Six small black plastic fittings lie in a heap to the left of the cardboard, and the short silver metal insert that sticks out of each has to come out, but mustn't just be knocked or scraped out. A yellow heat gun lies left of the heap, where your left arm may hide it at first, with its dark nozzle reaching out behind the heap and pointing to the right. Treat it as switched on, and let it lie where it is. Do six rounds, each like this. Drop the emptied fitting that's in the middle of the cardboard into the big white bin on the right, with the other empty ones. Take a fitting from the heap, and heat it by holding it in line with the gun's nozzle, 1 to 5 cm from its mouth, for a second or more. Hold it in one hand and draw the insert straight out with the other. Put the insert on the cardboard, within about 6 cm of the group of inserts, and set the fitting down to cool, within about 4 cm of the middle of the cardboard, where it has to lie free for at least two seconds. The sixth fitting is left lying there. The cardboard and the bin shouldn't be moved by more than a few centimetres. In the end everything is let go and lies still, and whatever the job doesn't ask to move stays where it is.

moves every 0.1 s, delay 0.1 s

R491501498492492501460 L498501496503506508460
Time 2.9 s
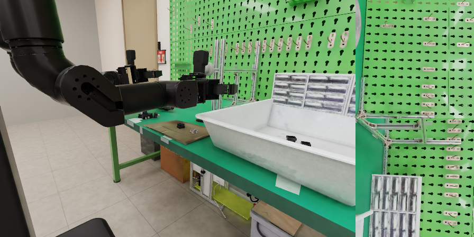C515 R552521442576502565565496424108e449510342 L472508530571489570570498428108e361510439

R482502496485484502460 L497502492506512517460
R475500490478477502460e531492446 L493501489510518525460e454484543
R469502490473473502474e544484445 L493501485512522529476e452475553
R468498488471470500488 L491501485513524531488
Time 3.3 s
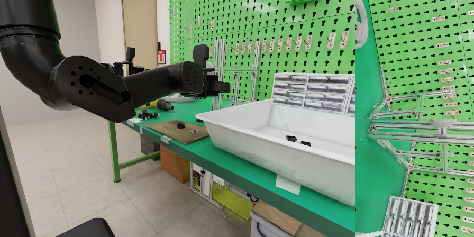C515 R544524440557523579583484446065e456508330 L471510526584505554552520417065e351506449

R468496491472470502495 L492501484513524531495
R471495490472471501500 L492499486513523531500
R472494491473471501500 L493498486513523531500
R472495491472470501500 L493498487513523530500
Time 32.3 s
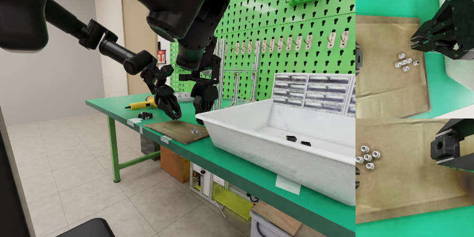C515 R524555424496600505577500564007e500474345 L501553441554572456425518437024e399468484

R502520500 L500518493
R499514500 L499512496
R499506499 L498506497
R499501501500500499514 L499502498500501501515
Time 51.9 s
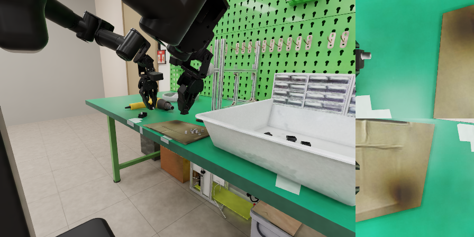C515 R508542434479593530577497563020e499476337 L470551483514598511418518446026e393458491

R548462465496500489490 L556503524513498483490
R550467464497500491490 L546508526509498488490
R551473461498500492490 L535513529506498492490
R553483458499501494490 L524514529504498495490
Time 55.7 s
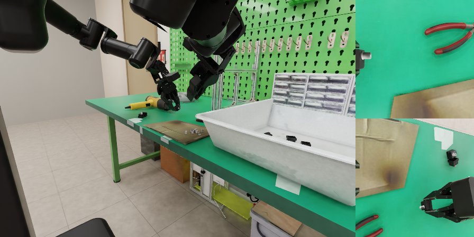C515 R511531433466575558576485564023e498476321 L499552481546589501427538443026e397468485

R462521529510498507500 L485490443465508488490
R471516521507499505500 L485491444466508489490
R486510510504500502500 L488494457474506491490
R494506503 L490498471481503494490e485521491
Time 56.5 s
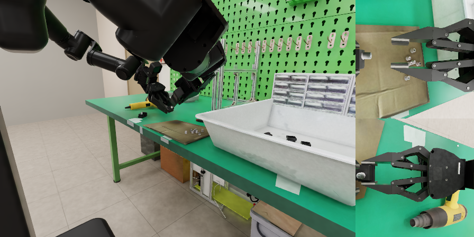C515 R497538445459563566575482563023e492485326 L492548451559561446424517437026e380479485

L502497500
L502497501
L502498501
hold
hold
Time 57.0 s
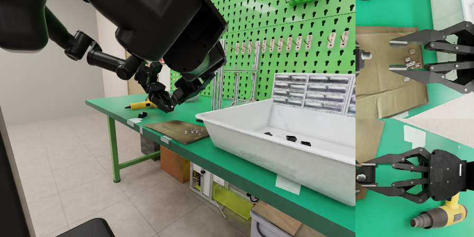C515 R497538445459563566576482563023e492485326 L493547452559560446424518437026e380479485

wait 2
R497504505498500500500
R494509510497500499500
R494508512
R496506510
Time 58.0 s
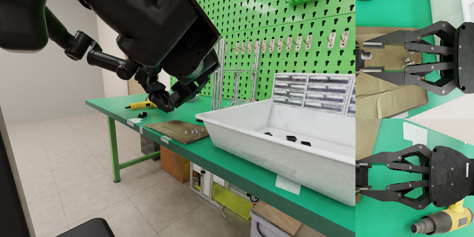C515 R494543449460565565575483564023e491487331 L493547452559560446424518437026e380479485

R501499502500500499478
R501500502500500499478
R501499502500500500487
R500500501500500500494
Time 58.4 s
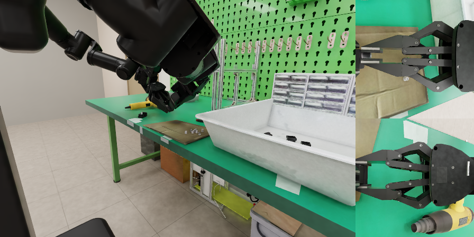C515 R494543449460565565575483563007e491487331 L493547451559560446424518437026e380479485

R501497498500500500494
R503494495500500500494
R504493493
R504493493
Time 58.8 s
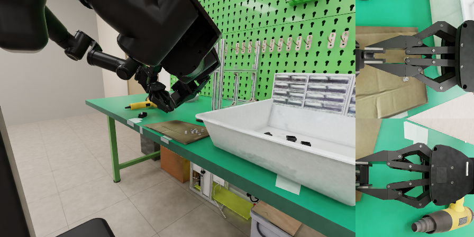C515 R495542448460565565575483564007e492486331 L493547451559560446424518437026e380479485

R504496496
R503498498
hold
R502499499
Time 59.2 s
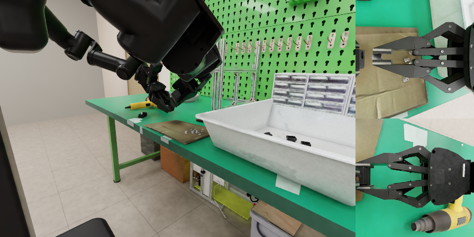C515 R495540447460565565575483564007e492485329 L493547451559560446424518437026e380479485

R502500499
R502500499
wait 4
R506494489494501497494
R513488479489501494494
R522498465480501488494
R527515453472502484494
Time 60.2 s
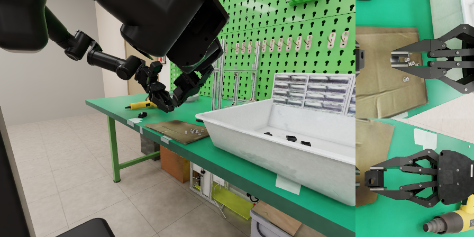C515 R499540440465575556576487564007e495482327 L493547451559560446424518437026e381479485

R527523449468503482494 L506505491503499503490
R527524449468503482494 L512509482506498506490
R520521460475501486494 L517509469508500506490
R515519471481500489494 L518512468509500506490
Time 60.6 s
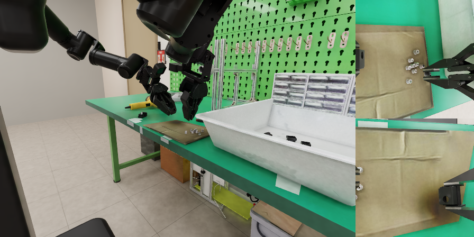C515 R511549419488598519577497564007e500476330 L496550448556567452425517436026e384479484

R510520483488500493494 L514513476506500504490
R504520493494500497494 L509512484502500502490
R502520498 L504516494
R500520500 L502516493
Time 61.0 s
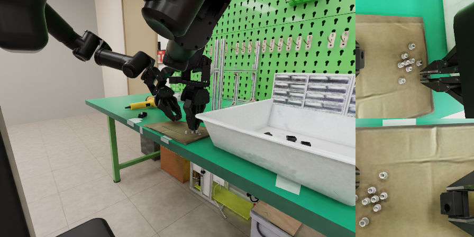C515 R515557413496600504577500563007e500475334 L501555441553573457425518437026e393480479

R498514500 L500511494
R498506500 L500505496
R499502500500499499514 L500501498500501500515
R499502500500499499510 L500501497500501500515
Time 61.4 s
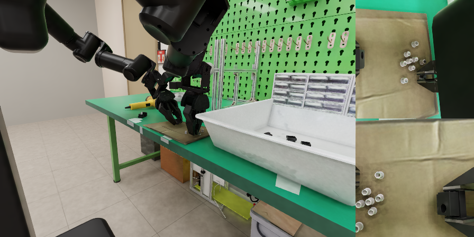C515 R514561412497600504577500563008e499477335 L502558440553573457425517436026e394481477

R499502500500500500507 L500501497500501500513
L500500497
hold
hold
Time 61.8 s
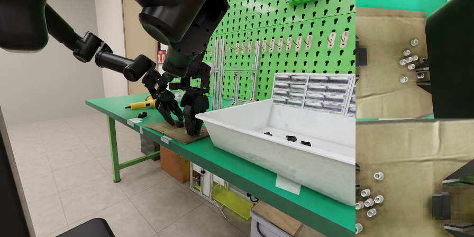C515 R514561412497600504577500564016e499477335 L502558440553573457424517437039e394481477

hold
hold
R500496500 L494491506
R500492500 L487482512
R501482500 L475479527505495505489
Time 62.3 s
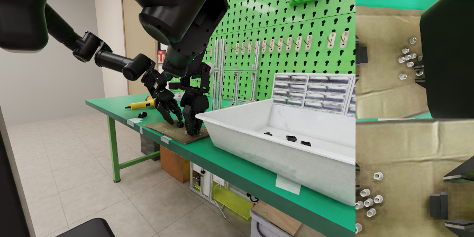C515 R514561412497600504577500563016e499476335 L500556440552573456424517438039e393480479

R502473501 L467479534508491509489
R500473514506499503500 L461479537511489511492
R496477525511498508500 L457482541513488514500
R493487535516499512500 L455484541512488515500
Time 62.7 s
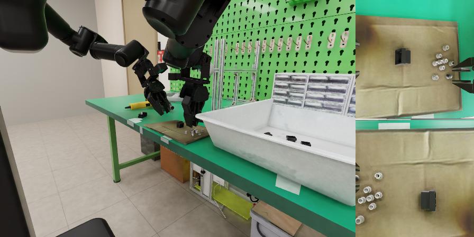C515 R512552416492599508576501565016e500475334 L485550454544585473430514430029e385473488

R491496540519499515500 L455485543512487515500
R490501535516499514526 L454492543510487516500
R492501528512499512526 L454496542507488517500
R495501515506500506518 L455502543505488518500
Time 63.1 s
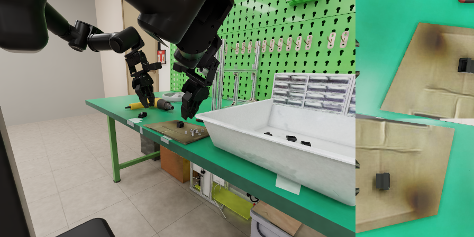C515 R508550431473591530575500567030e498478334 L465547470525596492441509420029e381467492

R500501504502501502505 L456505542504487518500
L464506533503490514500
L474504524502493510500
L486502513501496505500
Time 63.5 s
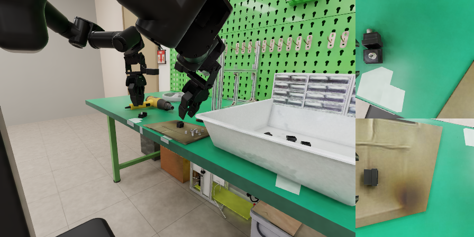C515 R508550433470589534575500566041e498479335 L449549484504600499452501412029e381463494

L495501506
L498500502
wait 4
L500510500501499501500
L500520499501498502500
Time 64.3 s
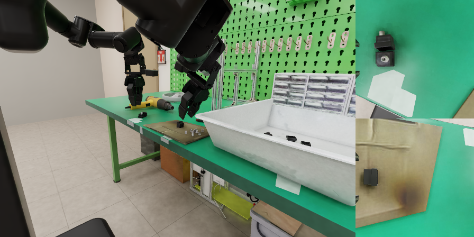C515 R508550433470589534575500566041e498479335 L447549486502600500454501411029e381463494

L499524497
L499522498
R493505507 L499521499
R486510514 L499521498
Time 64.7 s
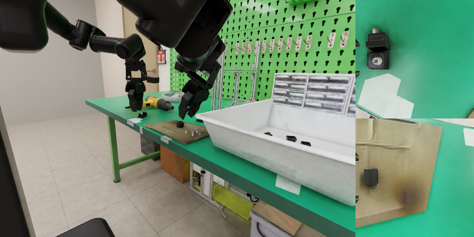C515 R508550433470589534575500566041e497479336 L447557486500600500456500410029e382466492

R485515514 L502513496e507498499
R488518510 L505505495e510495499
R492520507 L510499499
R491519507 L510500497
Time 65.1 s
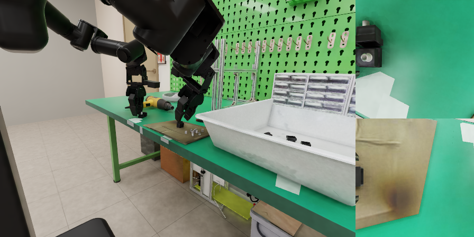C515 R504555438470589534575500566041e495482340 L448561485500600500456500410029e385467491

R494512504 L505501497
R497505501 L502500499
R499501500500501499460 L500500500500500500471
R499500500500501499460 L500500500500500500471
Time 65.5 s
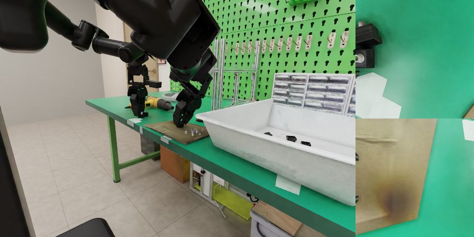C515 R502559439470589534575500566035e494484342 L450562484500600500456500410024e386467490

R499500500500500500471 L500500500500500500481
R501500501500500500475 L500500500500500500481e502494502
R501500501500500500475 L500500500500500500481e502494502
R500499501500500499475
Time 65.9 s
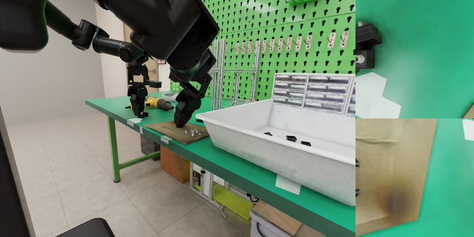C515 R502559439470589534575500566026e494484342 L450562484500600500456500410020e387466490

hold
hold
hold
hold
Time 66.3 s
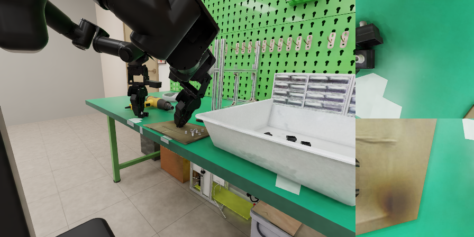C515 R502559439470589534575500566026e494484342 L450562484500600500456500410020e387466491

hold
hold
R500487500 L501486501
R501473499 L501473500
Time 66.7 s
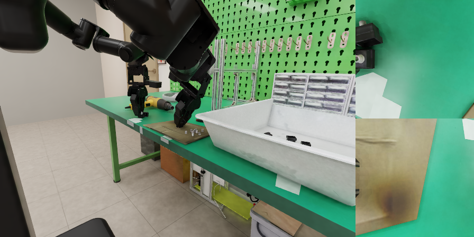C515 R502559439471589534575500566026e494483341 L449561484499600500456500410020e387465491

R511461495499500498490 L518470504504505496490
R522456489498501495490 L534474507508510493490
R537455481497502490490 L552486508513516490490
R545456476496502488490 L564495509516520487490
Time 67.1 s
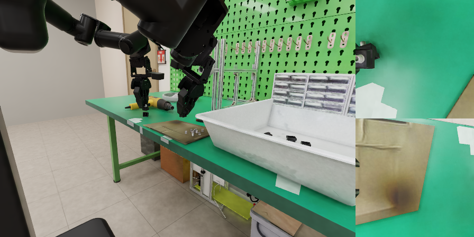C515 R507545435475592531576499565026e498478338 L459551487507599508448510415020e390460491

R549461471495502488490 L565500508517521487490e531491487
R549463470495501488490 L564501511517520488490e530493485
R551471466496501491490 L555505519514516491490
R553477465498501493490 L543511525511512494490
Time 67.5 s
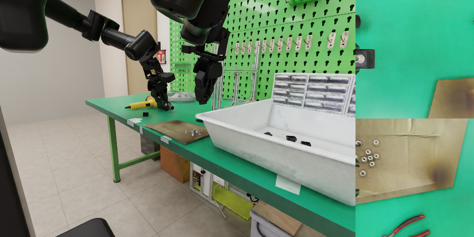C515 R526530424490596525576491564026e504468331 L486551491530592525431539439020e401458487

R556487460498502495490 L526515528507507497490
R556493459499502497490 L516516525504504499490
R556498457 L505511515
R556500457 L500505505
